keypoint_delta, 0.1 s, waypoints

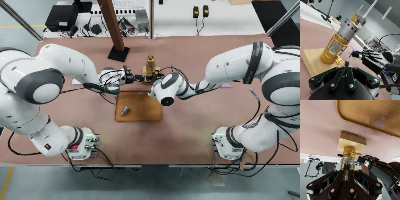R 16 761 492, -20 53 82, -96 8 -28, 9. L -32 796 481, 93 30 22, 37 -64 -67, 0. Camera 935, -1 94 35, 100 1 0

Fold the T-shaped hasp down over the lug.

R483501508482477508499473514 L499496499500503500500503499
